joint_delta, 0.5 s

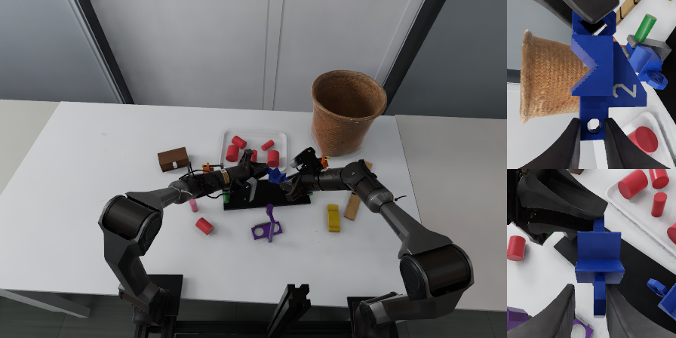R joints 23 86 -58 53 43 -62, 318 -59 194, 30 66 -68, 78 -59 -22, 24. L joints -23 99 -49 59 -44 37, 368 11 181, 49 -82 -29, -31 15 -94, 20. Camera -141 24 937, 56 2 -83, 6 -100 2

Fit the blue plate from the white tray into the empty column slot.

R501503509503482494476 L500500500500501501480
